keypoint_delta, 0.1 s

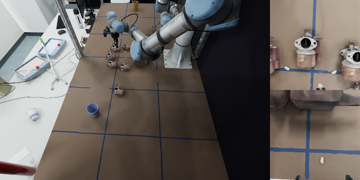R 246 933 1122, 0 100 0, 1 0 100, 79. L -188 893 1130, 2 100 0, 0 0 100, 7. Camera 1017, -1 83 56, 100 1 0

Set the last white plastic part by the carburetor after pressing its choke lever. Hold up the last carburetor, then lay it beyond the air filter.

R500500500500500496500500505 L508591473498500495496500509
